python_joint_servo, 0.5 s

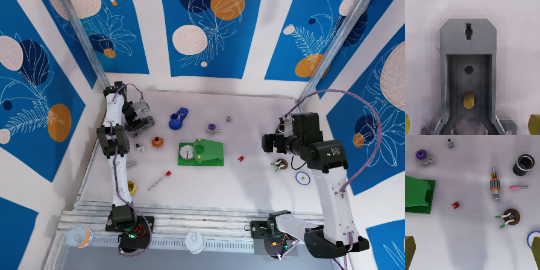R joints 14 66 96 -81 5 6, 245 -265 347, 63 7 -77, 11 -99 0, 93. L joints 12 149 148 -83 15 69, 513 374 71, 13 -22 -97, -85 -53 1, 93. Camera -165 18 991, 55 0 -84, 4 -100 3
right.servo_j([0.245, 1.145, 1.676, -1.410, 0.088, 0.108])
right.gripper.move(0.093)
left.servo_j([0.211, 2.603, 2.579, -1.453, 0.259, 1.200])
left.gripper.move(0.093)

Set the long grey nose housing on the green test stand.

left.servo_j([0.199, 2.583, 2.438, -1.318, 0.259, 1.179])
